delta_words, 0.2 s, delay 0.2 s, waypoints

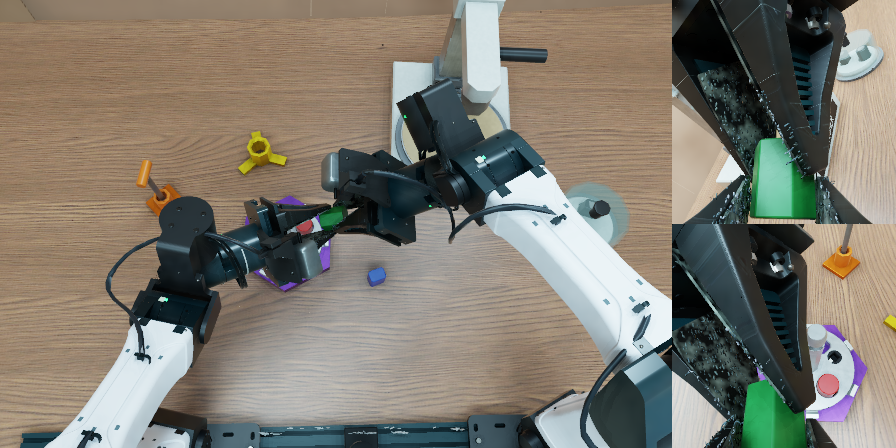R 13 691 254, -74 67 -6, 0 8 100, 25. L -11 698 250, 89 19 42, 24 59 -77, 28. Camera 903, 1 94 33, 100 -1 0

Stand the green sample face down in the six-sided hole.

R down 1 tipaway 0 close 25 L left 1 away 1 tipaway 0 open 17
